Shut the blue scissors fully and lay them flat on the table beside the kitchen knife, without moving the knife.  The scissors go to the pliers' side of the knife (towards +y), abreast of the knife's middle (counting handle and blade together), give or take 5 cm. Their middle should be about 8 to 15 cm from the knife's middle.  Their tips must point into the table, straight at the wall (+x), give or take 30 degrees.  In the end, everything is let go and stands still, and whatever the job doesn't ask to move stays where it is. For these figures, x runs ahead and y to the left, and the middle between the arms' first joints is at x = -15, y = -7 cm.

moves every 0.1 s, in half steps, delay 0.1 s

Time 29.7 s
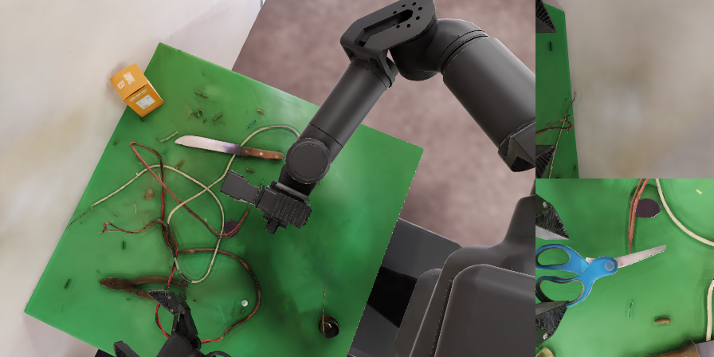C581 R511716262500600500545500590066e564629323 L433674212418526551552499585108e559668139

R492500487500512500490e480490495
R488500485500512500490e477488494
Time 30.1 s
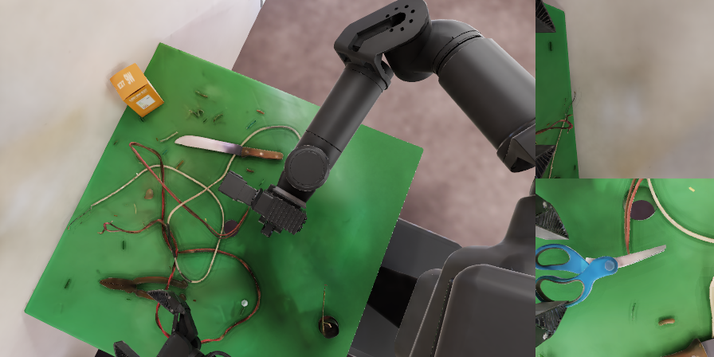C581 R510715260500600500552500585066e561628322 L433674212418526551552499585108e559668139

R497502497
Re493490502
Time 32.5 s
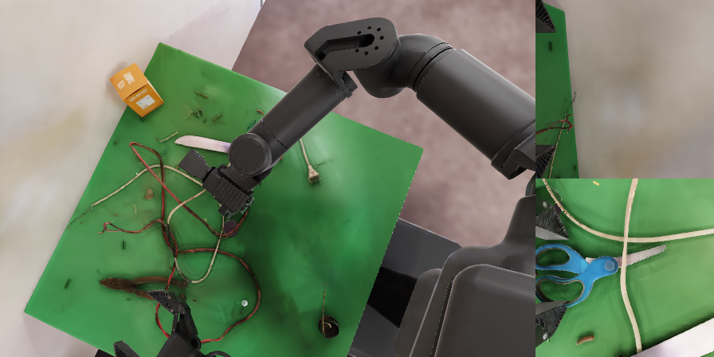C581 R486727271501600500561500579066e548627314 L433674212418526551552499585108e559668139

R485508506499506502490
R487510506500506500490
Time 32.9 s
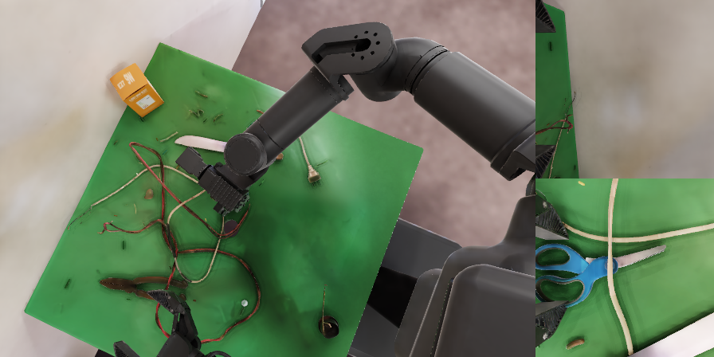C581 R483728272500600500564500577066e547627313 L433674212418526551552499585108e559668139

R500510500
R500508500
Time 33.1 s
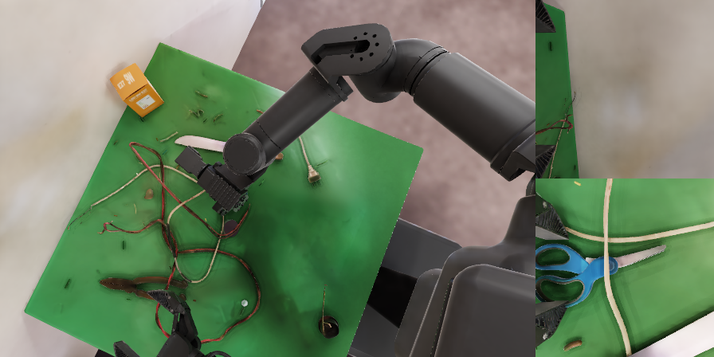C581 R483729272500600500564500576066e547628312 L433674212418526551552499585108e559668139

R499506502
R499504502
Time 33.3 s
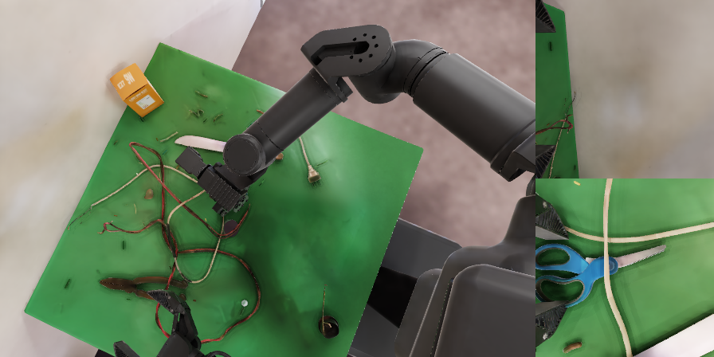C581 R483729272500600500565500576066e547628312 L433674212418526551552499585108e559668139

R501502503
hold
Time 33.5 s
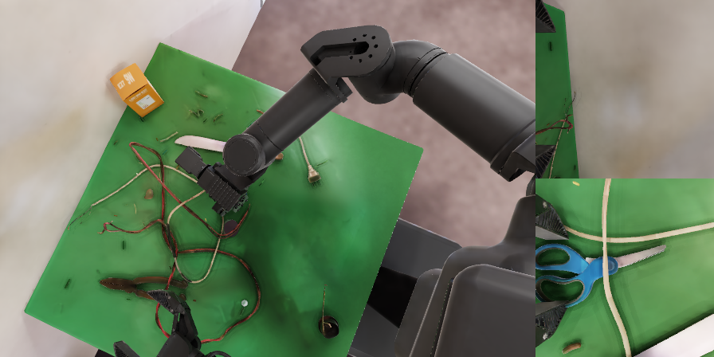C581 R483729272500600500565500576066e547628312 L433674212418526551552499585108e559668139

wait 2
R501502503500500500514
R503502505
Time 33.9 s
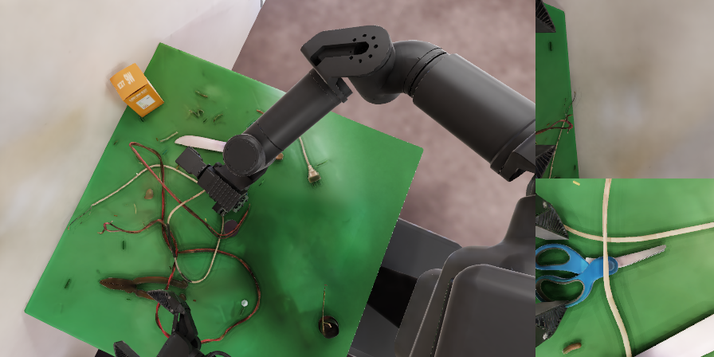C581 R483729272500600500565500576067e547628312 L433674212418526551552499585108e559668139

R503504505501500498506
R501504503
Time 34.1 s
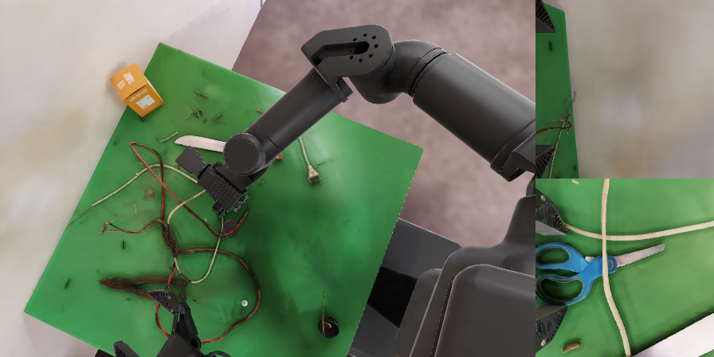C581 R483729273500600500565500576077e547628312 L433674212418526551552499585108e559668139

R501498498
R503494499
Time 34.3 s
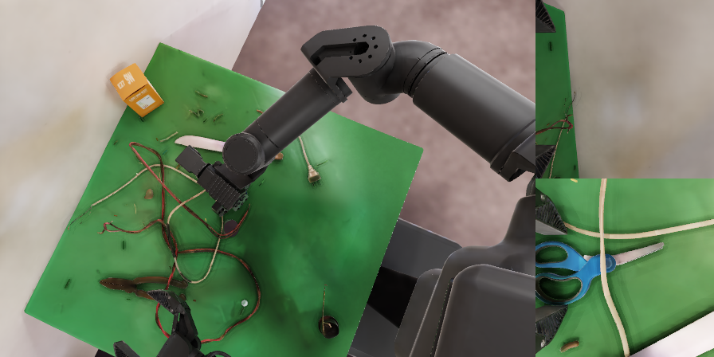C581 R483730273500600500565500576074e547628312 L433674212418526551552499585108e559668139

R503478499
R500462500
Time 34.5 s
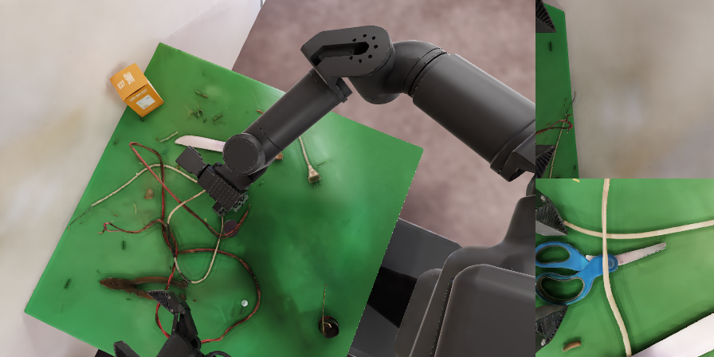C581 R484729272501600500564499577074e547627313 L433674212418526551552499585108e559668139

R504438499
R514422496
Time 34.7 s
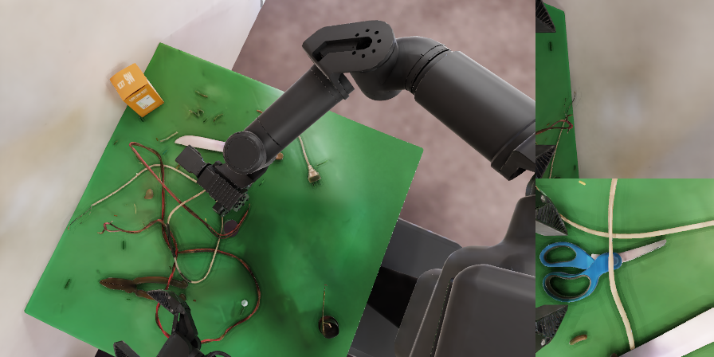C581 R485723272502600500565499576074e548626315 L433674212418526551552499585108e559668139

R523426495499500502513
R528434493499500502513
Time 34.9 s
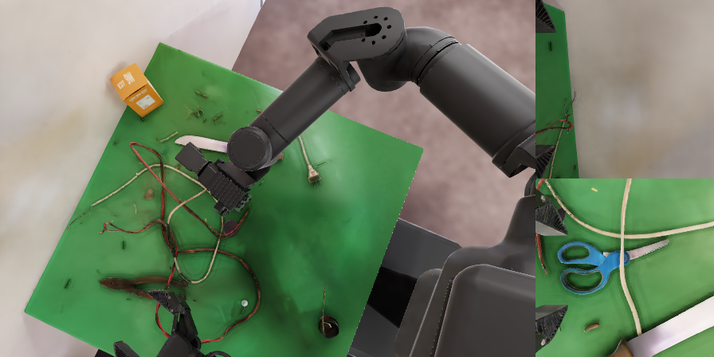C581 R487716272501600500565499576076e551623318 L433674212418526551552499585108e559668139

R532448492499500502523
R532454492499500502516
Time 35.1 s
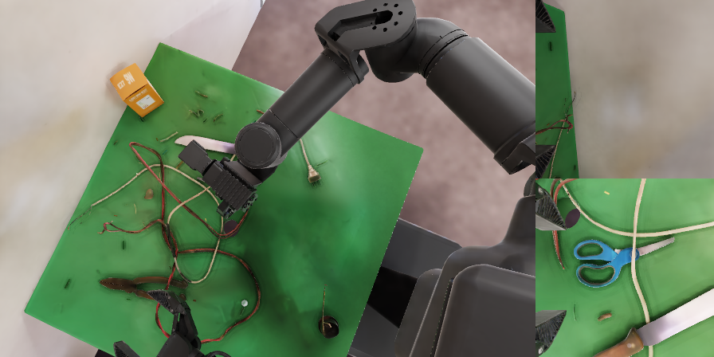C581 R491711271501600500565499576088e553622321 L433674212418526551552499585108e559668139

R520472496499500502511
R505488497e502486507
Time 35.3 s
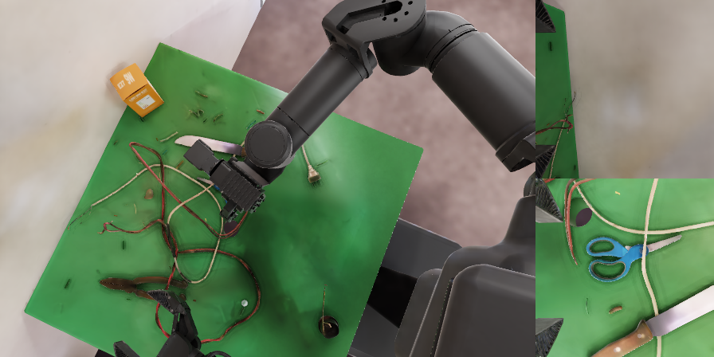C581 R494708270501600500565500576098e555620322 L433674212418526551552499585108e559668139

R500496500e495488503
R499496502
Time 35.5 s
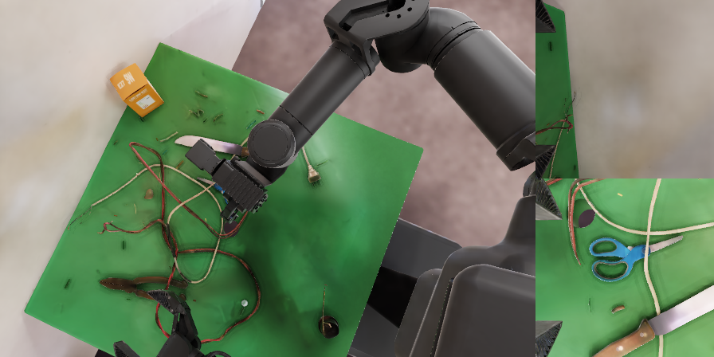C581 R493708270500600500565500576099e555620323 L433674212418526551552499585108e559668139

hold
hold
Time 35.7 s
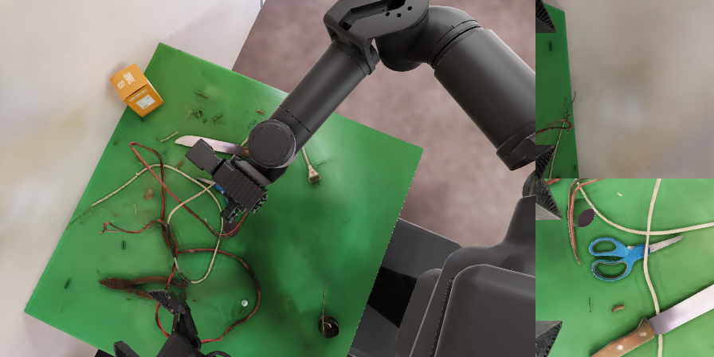C581 R493708270500600500565500576099e555619323 L433674212418526551552499585108e559668139

hold
hold
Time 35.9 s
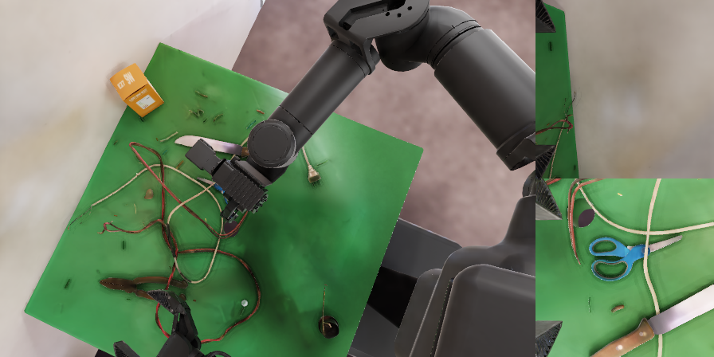C581 R493708270500600500565500576099e555619323 L433674212418526551552499585108e559668139

hold
hold
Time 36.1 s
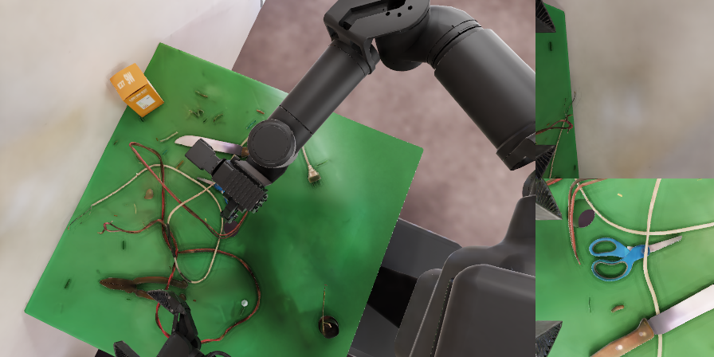C581 R493707271500600500565500576099e555619323 L433674212418526551552499585108e559668139

hold
hold
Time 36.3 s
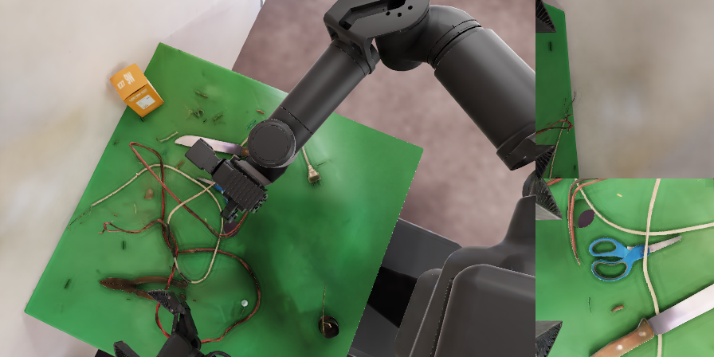C581 R493707271500600500565500576099e555619323 L433674212418526551552499585108e559668139

hold
hold
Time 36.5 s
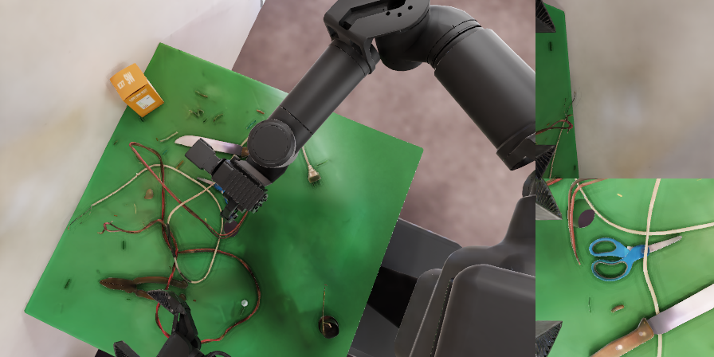C581 R493707271500600500565500576099e555619323 L433674212418526551552499585108e559668139

hold
hold
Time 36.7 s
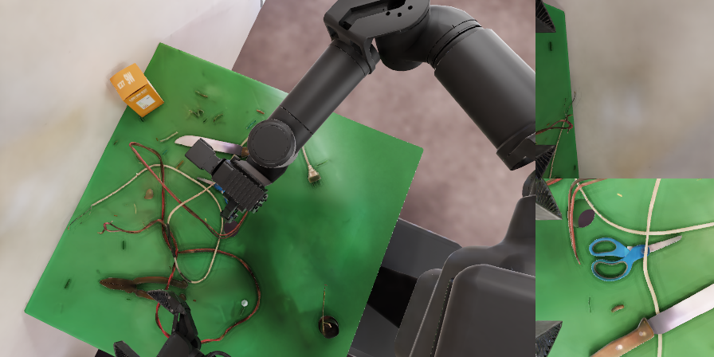C581 R493707271500600500565500576099e555619323 L433674212418526551552499585108e559668139

hold
hold
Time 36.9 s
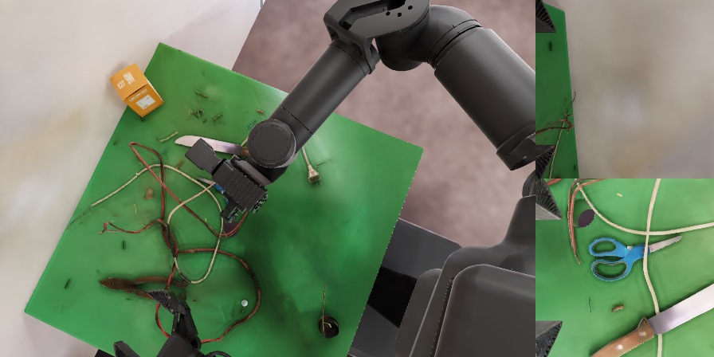C581 R493707271500600500565500576099e555619323 L433674212418526551552499585108e559668139

done
